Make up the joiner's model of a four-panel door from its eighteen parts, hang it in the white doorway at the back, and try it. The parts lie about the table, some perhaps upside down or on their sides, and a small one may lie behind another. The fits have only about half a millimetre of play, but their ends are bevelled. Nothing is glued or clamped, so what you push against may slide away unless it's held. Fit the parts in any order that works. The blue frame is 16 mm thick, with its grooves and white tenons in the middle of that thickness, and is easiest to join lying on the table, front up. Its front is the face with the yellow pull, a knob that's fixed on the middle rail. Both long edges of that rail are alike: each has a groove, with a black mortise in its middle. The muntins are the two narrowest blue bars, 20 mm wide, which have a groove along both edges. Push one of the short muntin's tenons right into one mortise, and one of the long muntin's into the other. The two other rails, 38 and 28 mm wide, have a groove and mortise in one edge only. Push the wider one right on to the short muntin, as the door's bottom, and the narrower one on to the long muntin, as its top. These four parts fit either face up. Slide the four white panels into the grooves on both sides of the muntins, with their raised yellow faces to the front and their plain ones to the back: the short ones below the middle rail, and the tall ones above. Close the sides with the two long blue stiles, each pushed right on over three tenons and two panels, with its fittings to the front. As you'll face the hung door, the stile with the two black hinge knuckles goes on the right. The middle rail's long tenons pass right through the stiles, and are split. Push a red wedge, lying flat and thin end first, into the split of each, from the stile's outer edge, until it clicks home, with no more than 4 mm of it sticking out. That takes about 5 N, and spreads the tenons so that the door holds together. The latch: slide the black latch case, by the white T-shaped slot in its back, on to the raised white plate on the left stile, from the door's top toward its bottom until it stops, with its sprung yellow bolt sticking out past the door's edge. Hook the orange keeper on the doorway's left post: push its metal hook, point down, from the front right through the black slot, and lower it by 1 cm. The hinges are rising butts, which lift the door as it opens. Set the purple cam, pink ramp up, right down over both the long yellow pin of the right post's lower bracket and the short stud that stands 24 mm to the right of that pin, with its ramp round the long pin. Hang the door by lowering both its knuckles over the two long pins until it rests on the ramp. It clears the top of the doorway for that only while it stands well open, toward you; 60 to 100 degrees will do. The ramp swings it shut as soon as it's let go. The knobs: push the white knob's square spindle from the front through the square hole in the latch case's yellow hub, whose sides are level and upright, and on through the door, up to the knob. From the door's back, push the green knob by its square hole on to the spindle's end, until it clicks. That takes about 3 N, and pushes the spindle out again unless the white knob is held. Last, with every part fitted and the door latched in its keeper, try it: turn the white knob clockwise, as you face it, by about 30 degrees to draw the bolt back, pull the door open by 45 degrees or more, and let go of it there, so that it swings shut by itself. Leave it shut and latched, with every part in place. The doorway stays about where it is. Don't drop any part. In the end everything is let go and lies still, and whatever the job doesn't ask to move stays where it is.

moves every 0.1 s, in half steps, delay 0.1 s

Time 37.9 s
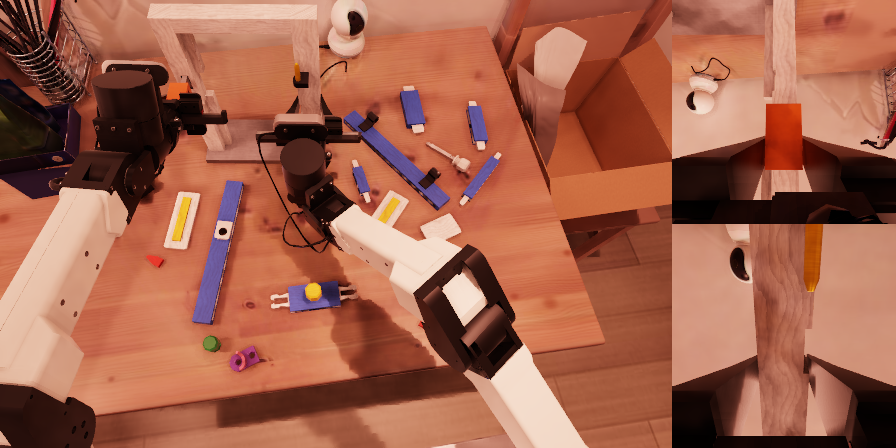C566 R490650376500504600400500500036 L440634362500549587400500500028

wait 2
L505504497
L508506498
L506506499
L502506499
L499506503
L496504505
L497504506
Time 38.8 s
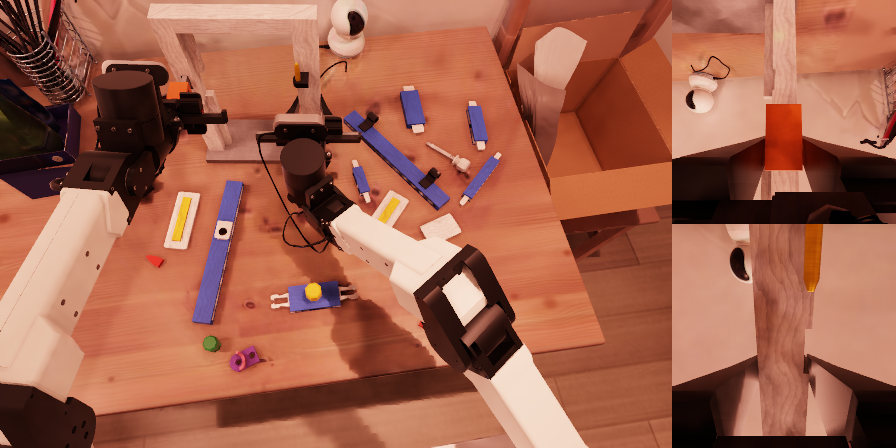C566 R490650376500504600400500500036 L440634363500548588400500500028

L499506507
L500506509
L502506512
L500500500
L500500500500500500500
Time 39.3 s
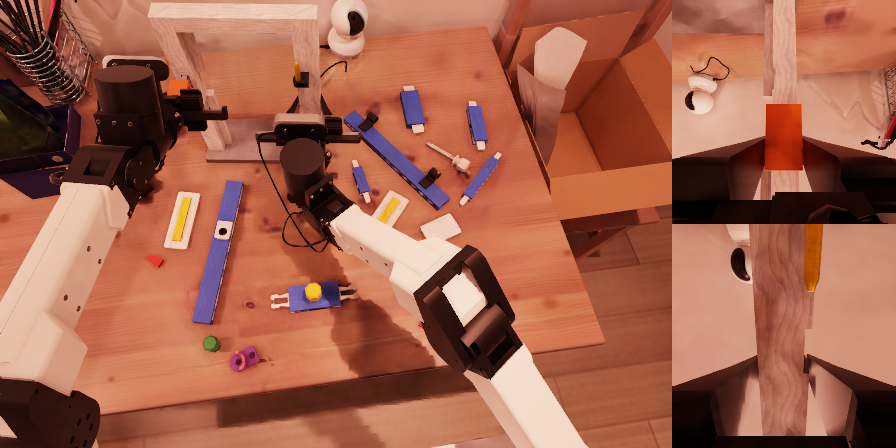C566 R490650376501504600400500501037 L440634363500549587400500500028

hold
hold
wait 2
L504504500
L508508498
L504510500
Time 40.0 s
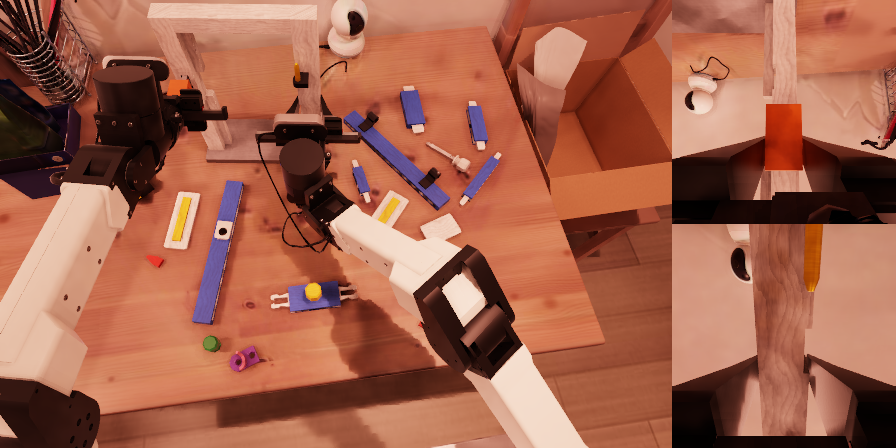C566 R490650376501504600400500501036 L440634363500549587400500500028

L500512500
L500510500
L501510497
L501510497
L501510497
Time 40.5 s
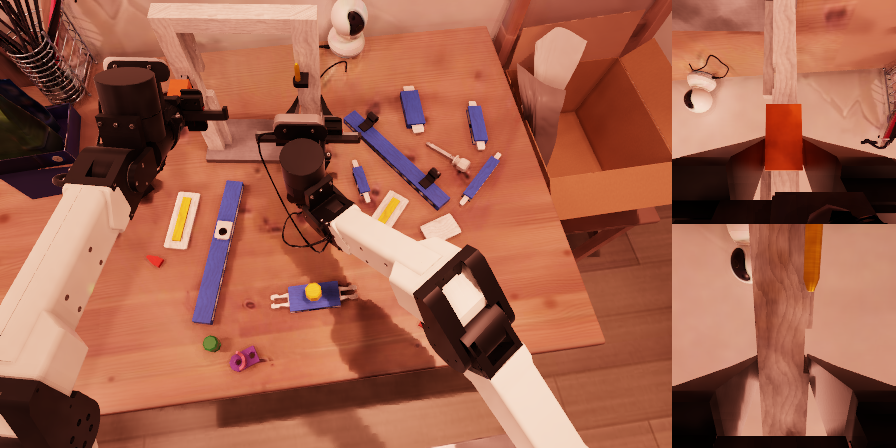C566 R490650376501504600400500501036 L440634364500548588400500499028

L501510497
L501510497
L499510498
L501508497
L501508497
L501508497
L499508498
L499508498
L499506498
L499506498
L499506498
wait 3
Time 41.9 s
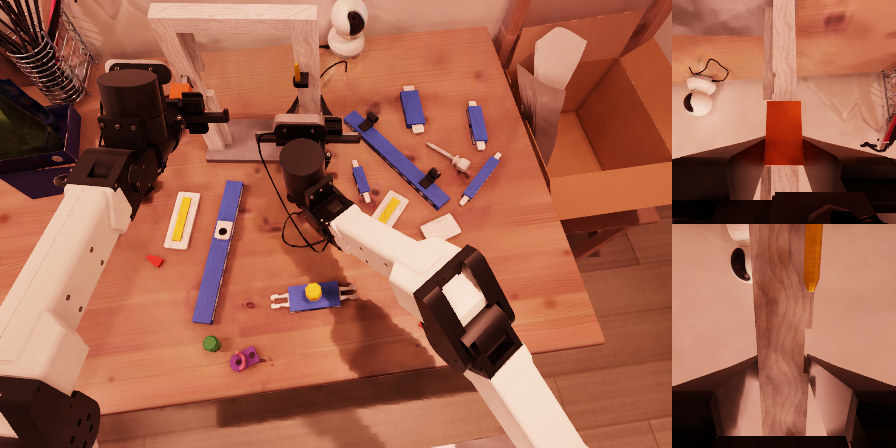C566 R490650376501504600400500501036 L440635363499549587400500499028

hold
L498496501
L496494500
L496494502500504500500
L500494504
L501494506
L500494509
L501494511
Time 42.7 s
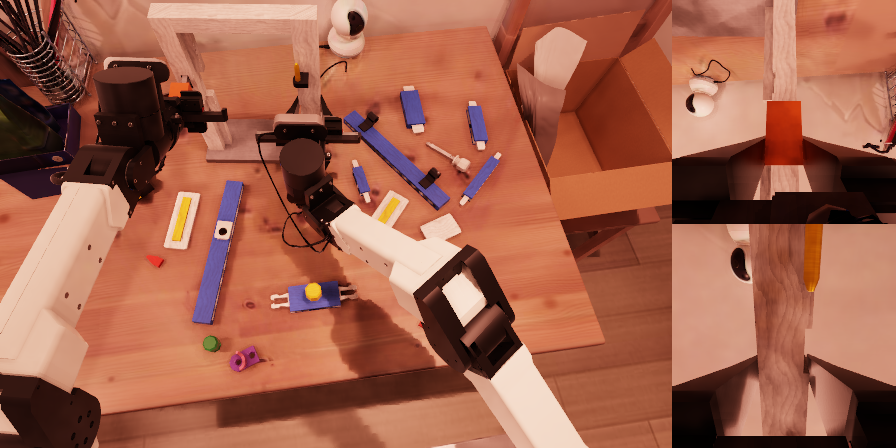C566 R490650376501504600400500501036 L440635364501550586400501501028

L501492511
L500492513
L501492515
L501492515
L502492517
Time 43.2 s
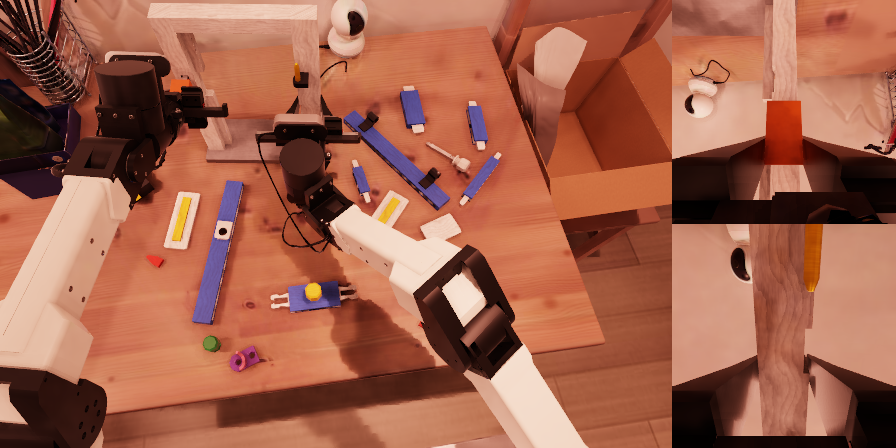C566 R490650376501504600400500501037 L440635366501551586400500501028

L502492517
L502492517
L500500500500500500500
L500500500
hold
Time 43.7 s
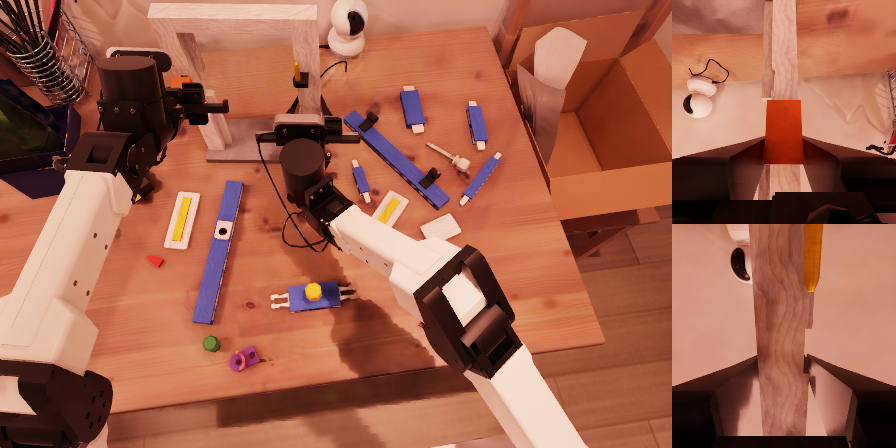C566 R490650376501504600400500501037 L440635367501552586400500501028

hold
hold
L500496500
L499494498
L500494500503500501500
L500492500
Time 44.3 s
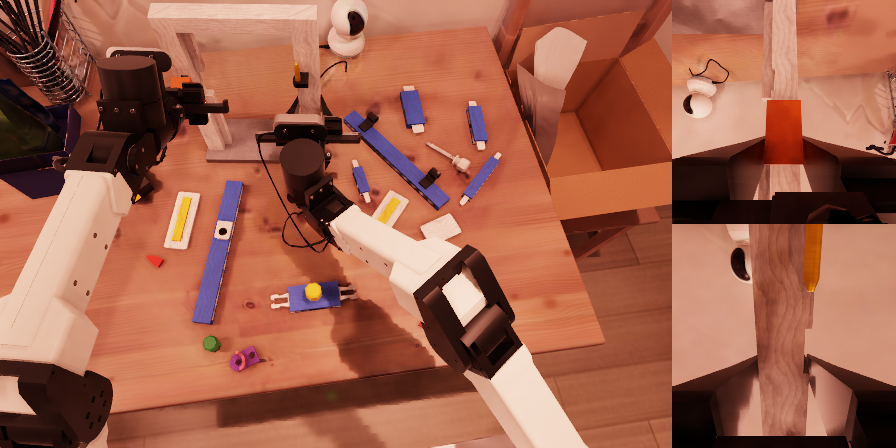C566 R490650376501504600400500501037 L440635367501552586400500501028

L499492503
L498492505504500500500
L499490507
L500490509
L501490511
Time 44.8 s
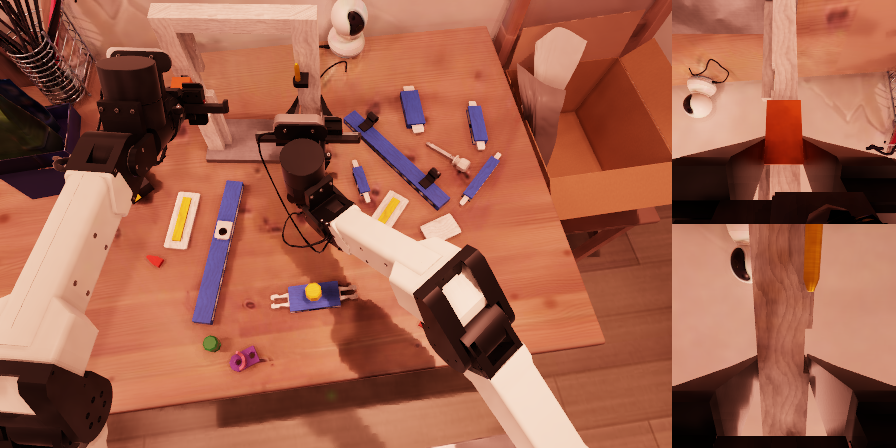C566 R490650376501504600400500501037 L440635367501552586400500501028

L500490513
L501490515
L501490515506500499500
L502490512506500499500
L501490506
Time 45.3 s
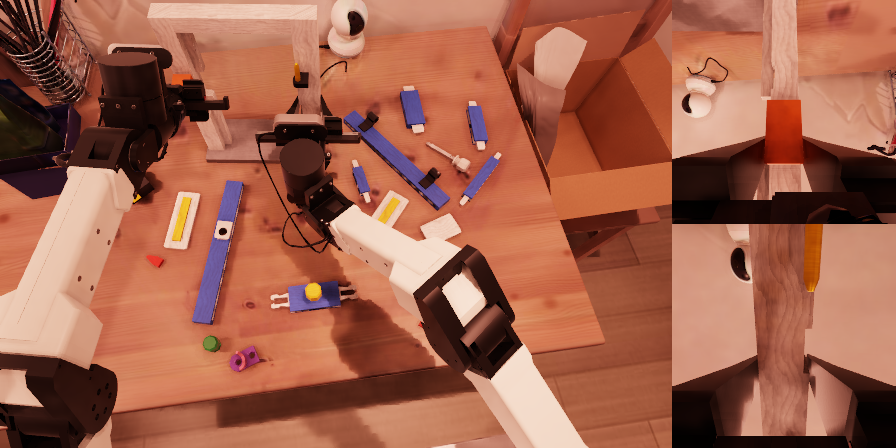C566 R490650376501504600400500501037 L440636369501552586400500501028

L500488504
L500488504
L500488504
L500488504
L500488504
L500488504
L500490504
L499490503
L498494501
L501494502
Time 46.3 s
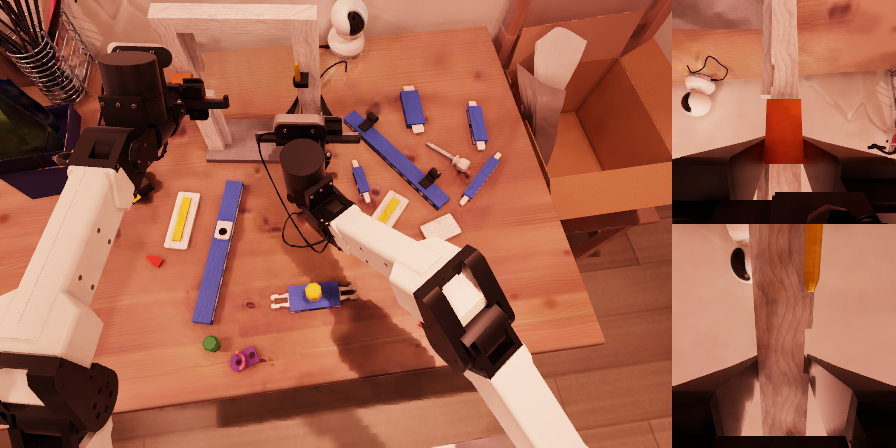C566 R490650376501504600400500501037 L440635369501551586400501501028

L501494502
hold
hold
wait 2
L499502498498500501490
L499504498
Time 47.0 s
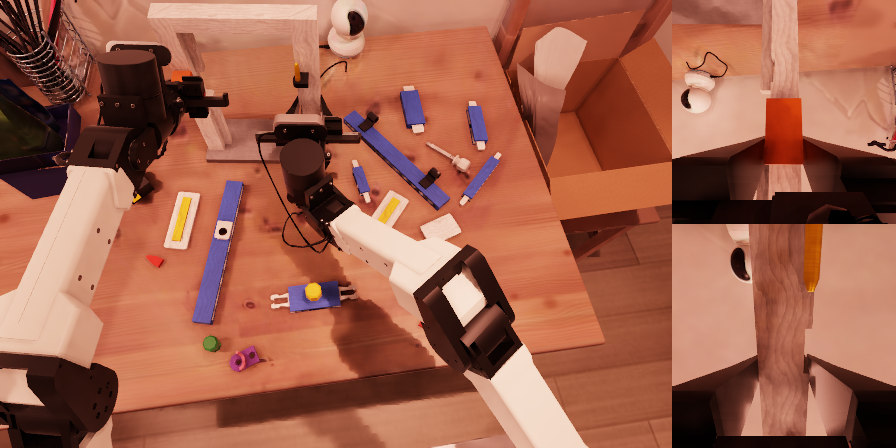C566 R490650376501504600400500501037 L440634370501550587400501501028

L499506498
L499508498
L499510498
L500512500
L499516498
L499518498
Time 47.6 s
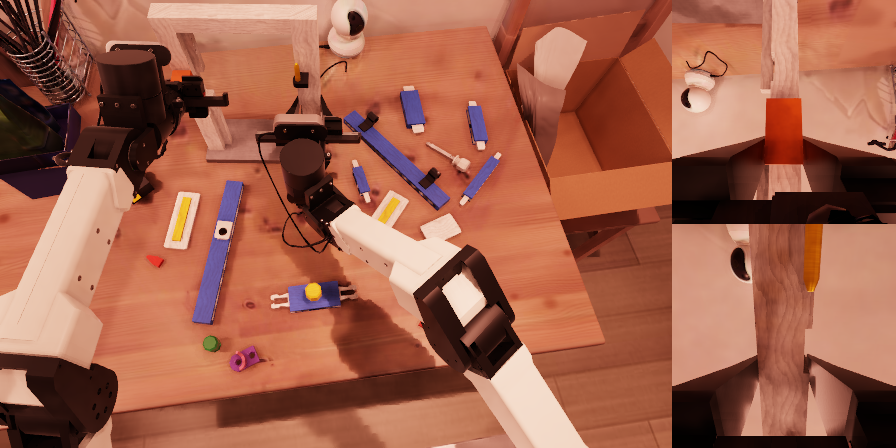C566 R490650376501504600400500501037 L440634370501549587400501501028

L501522497
L500520496494500501490
L500522496494500501490
L499526494492500502490
L499528494492500502490
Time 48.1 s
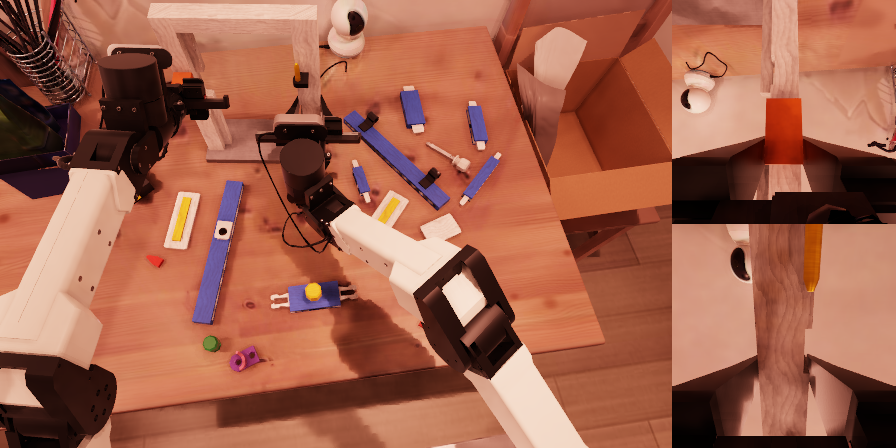C566 R490650376501504600400500501037 L440635370501549587400501501028

L497530495491500500490
L497532495491500500490
L499534494491500500490
L501534493491500500490
L501532493489500501490
L499532494489500501490
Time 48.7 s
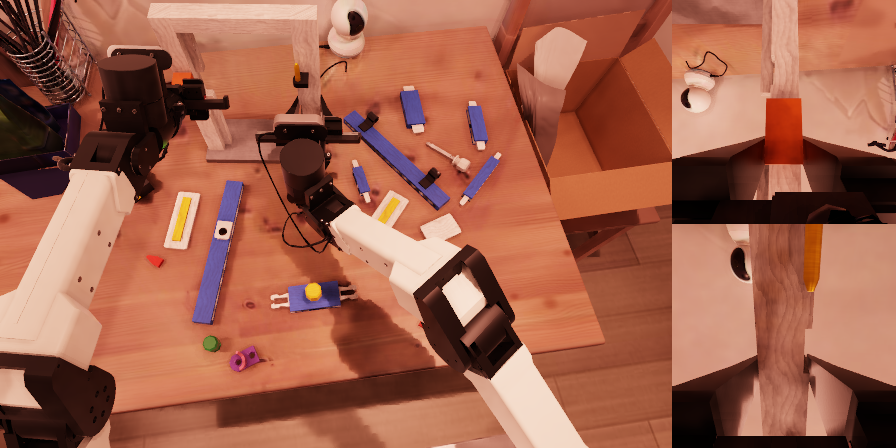C566 R490650376501504600400500501037 L440635369501548587400501501028

L499534494489500501490
L499534494489500501490
L499532494491500500490
L499528494492500502490
L499528494492500502490
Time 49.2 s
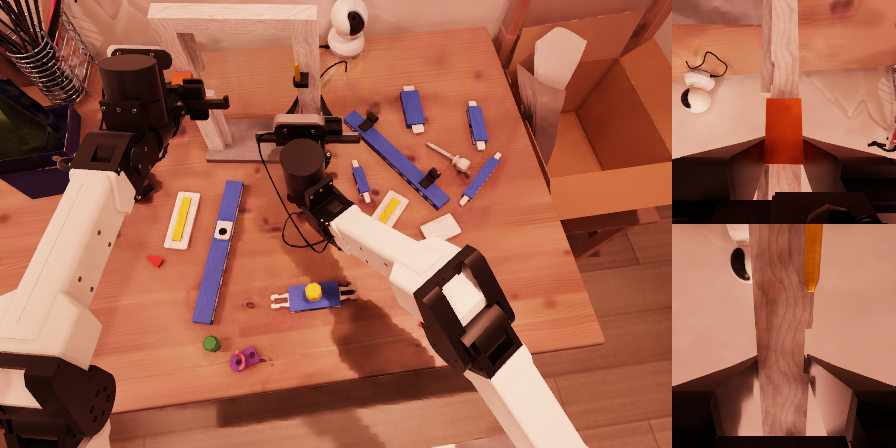C566 R490650376501504600400500501037 L440635369501548587400501501028

L499528494492500502490
L497526495492500502490
L503528494489502501490
L509530491489504501490
L509530491489504501490
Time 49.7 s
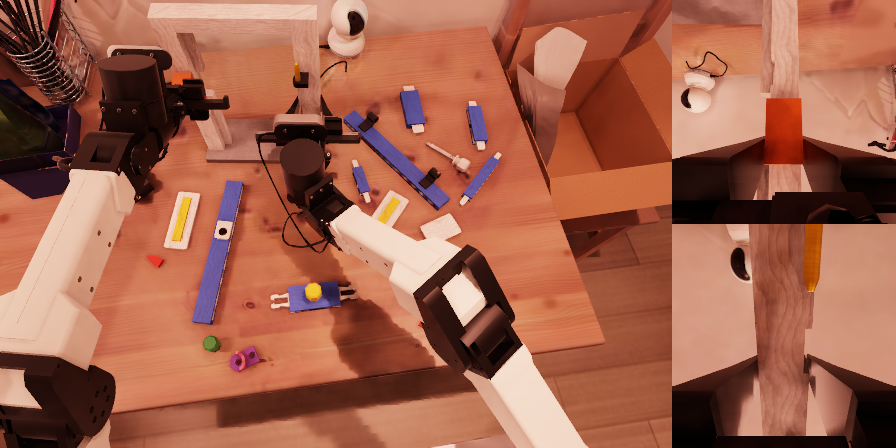C566 R490650376501504600400500501037 L440635369501548587400501501028

L509530491489504501490
L506532490489504501490
L506536490489504501490
L508538489488504502490
L507542487487504500490
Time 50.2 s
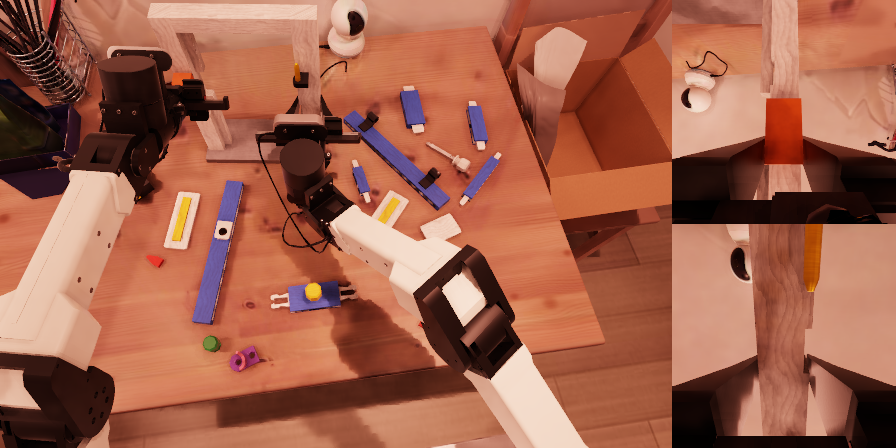C566 R490650376501504600400500501037 L440635369501548588400501501028

L507544487485504501490
L507546487485504501490
L507546487485504501490
L507546487485504501490
L507546487485504501490
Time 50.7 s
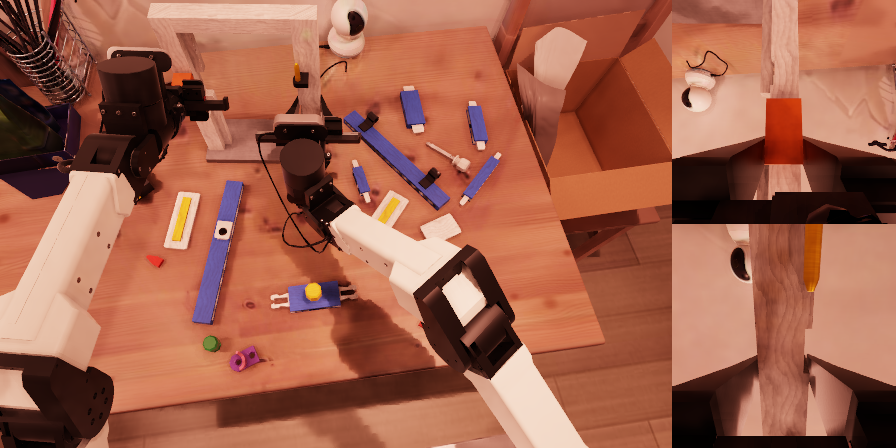C566 R490650376501504600400500501037 L440635369502548588400501501028

L507546487485504501490
L507546487485504501490
L507546487485504501490
L507546487485504501490
L507546487485504501490
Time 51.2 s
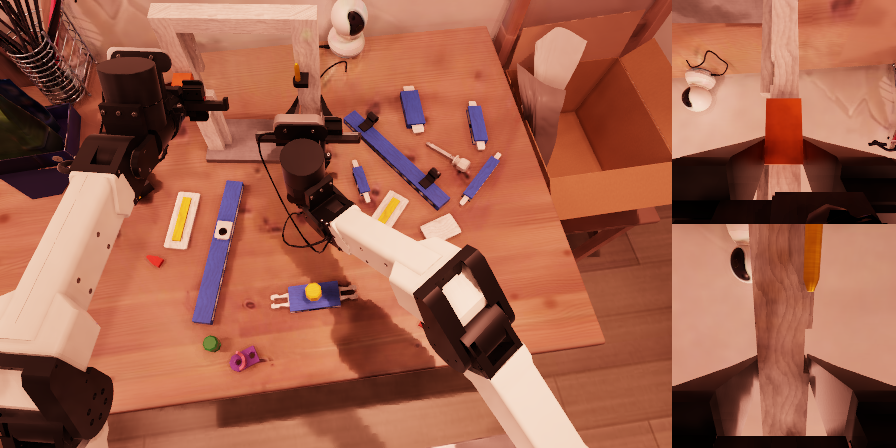C566 R490650376501504600400500501037 L440635369502547588400501501028

L507546487485504501490
L507546487485504501490
L503544489483502502490
L501542488481502503490
L501542488482504500490
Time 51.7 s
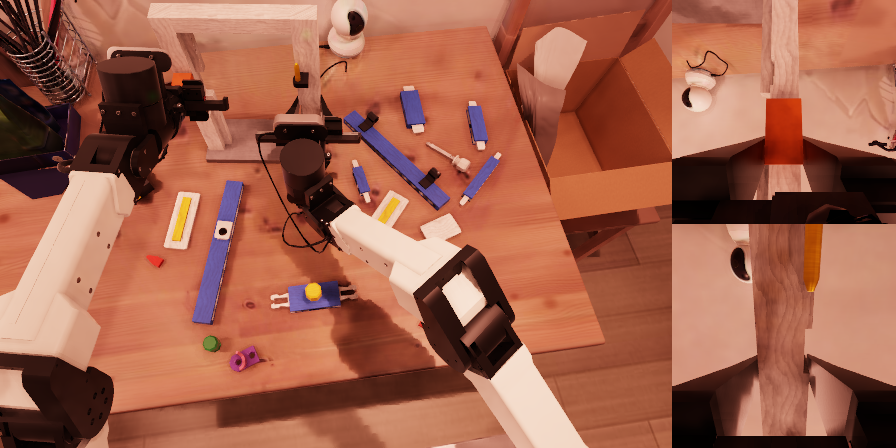C566 R490650376501504600400500501037 L440635369502548588400501501028

L501540486483504502490
L504534486485504501490
L503534485483504502490
L503534485482504500490
L503536485482504500490
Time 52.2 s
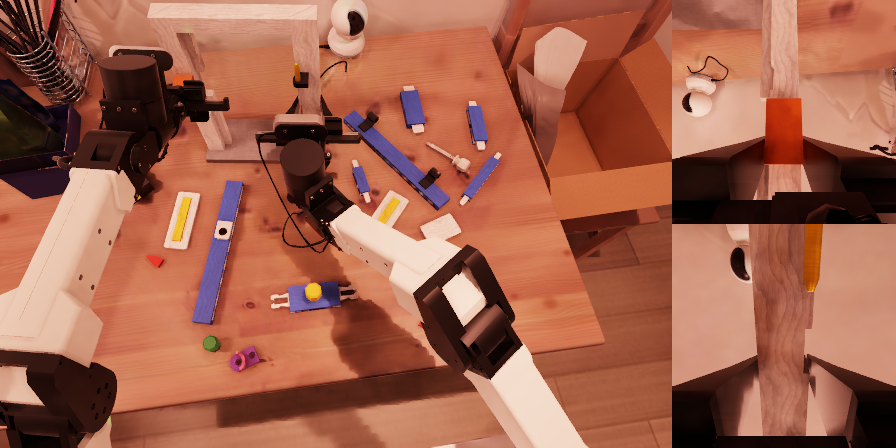C566 R490650376500504600400500500037 L440636370502550586400501502028

L503536485485504501490
L503536485485504501490
L501534486485502501490
L501534486485502501490
L501534486485502501490
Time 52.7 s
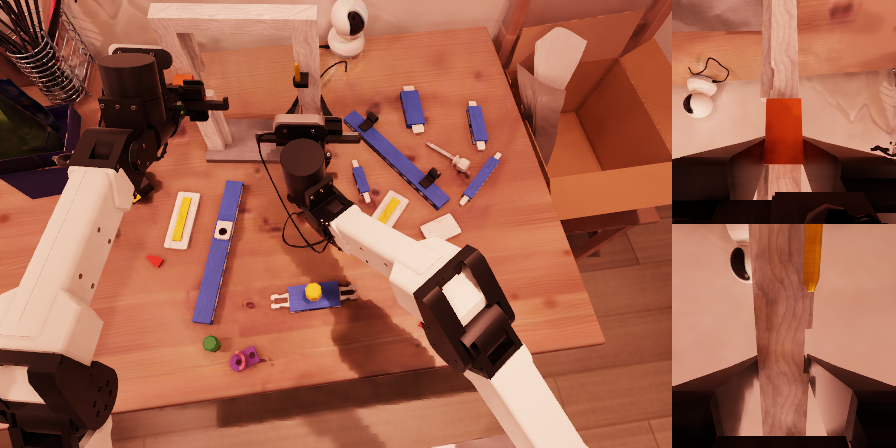C566 R490650376500504600400500500037 L440636370502551586400501502028

L501534486487502500490
L501534486487502500490
L501534486485502501490
L501534486485502501490
L501534486485502501490
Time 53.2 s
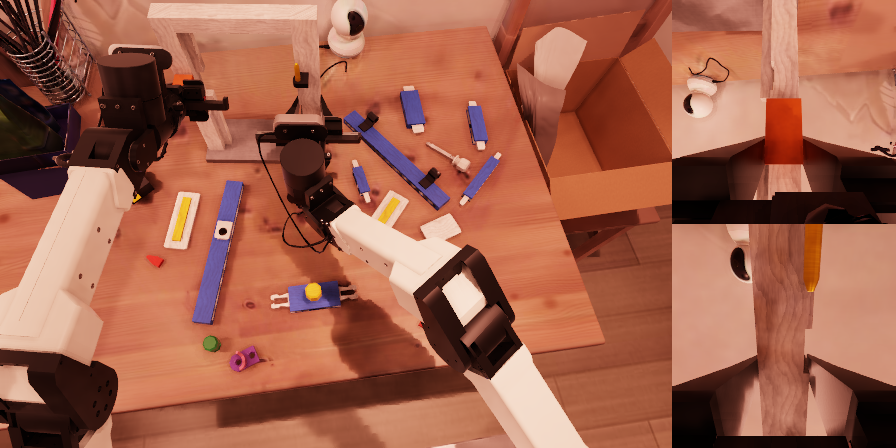C566 R490650376500504600400500500037 L440636370502551586400501502028

L501534486487502500490
L503516494494502501490
L506498503500500500490
L505502502498500501514
L505502502498502501512
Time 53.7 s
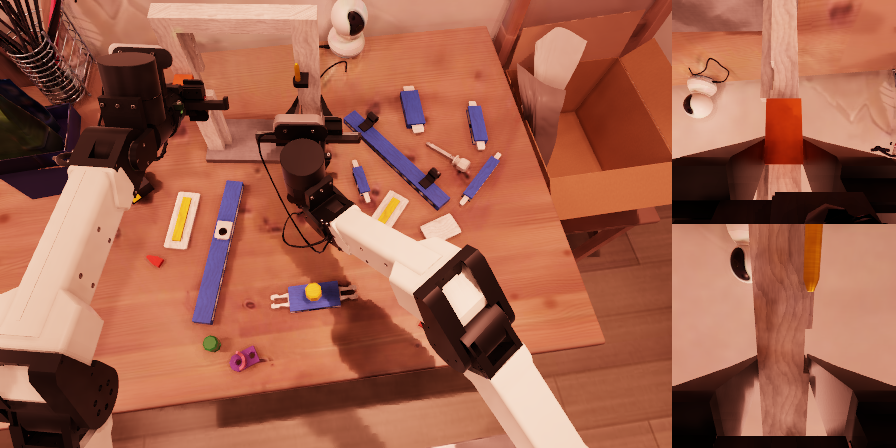C566 R490650376500504600400500500037 L440637369502552586400500502029

L505498502500502500508
L508474507508502498500
L507464510512502498500
L507466510511502499500
L505472506508502498500
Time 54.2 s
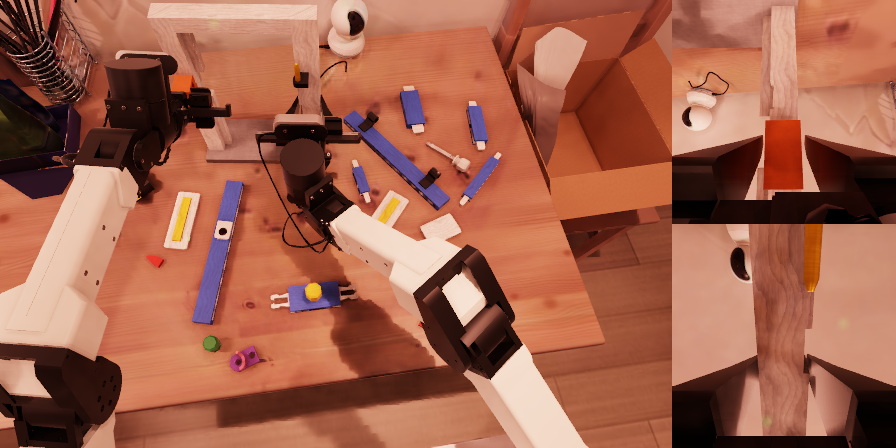C566 R490650376500504600400500500037 L440640369502555583400500502038

L505482504
L502484478
L500478453
L480470445
L460468449503498501500
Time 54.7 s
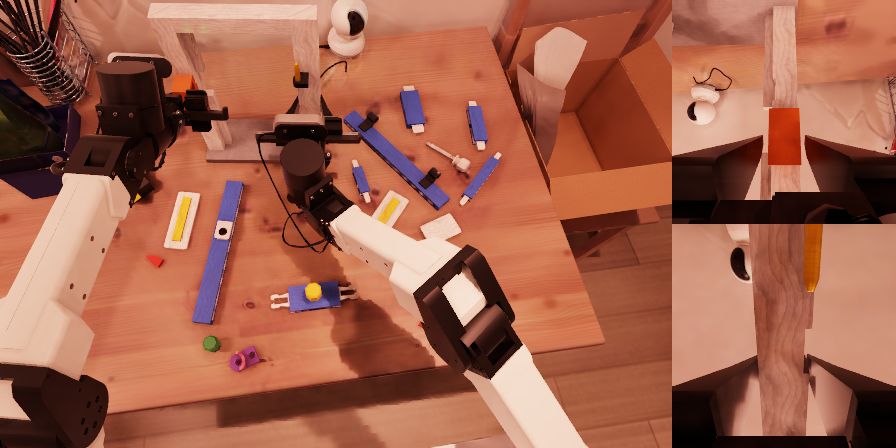C566 R490650376500504600400500500037 L440636364502554584400500503038

L455480458
L447486460497496504500
L443488460
L440488455496498502500
L461492473
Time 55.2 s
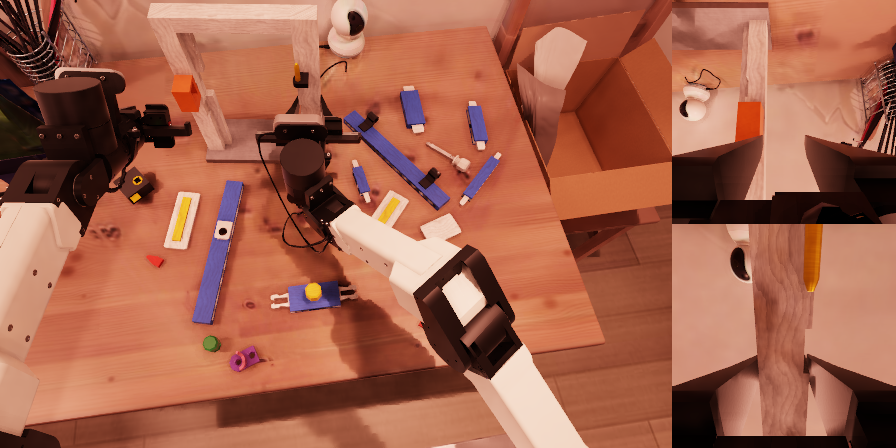C566 R490650376500504600400500500037 L428631353499554584400499500038

L464494469496500502500
L460498458494500501500
L445492447
L460492467
L467498463496500502500
